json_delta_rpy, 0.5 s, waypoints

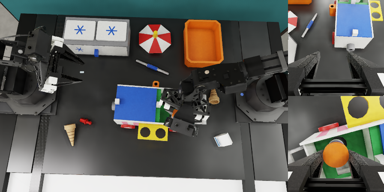R -103 -108 124, -25 8 -96, 31 95 -1, 42. L -1 206 232, -1 -82 -58, -100 1 0, 49. Camera -219 13 791, 26 0 -97, 3 -100 1

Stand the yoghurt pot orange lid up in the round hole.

{"right": {"position": {"x": -0.3, "y": 3.2, "z": -4.5}, "rotation": {"roll": -0.5, "pitch": 0.0, "yaw": 0.2}, "grip": 0.00}, "left": {"rotation": {"roll": 0.1, "pitch": 0.0, "yaw": 0.0}, "grip": 0.84}}
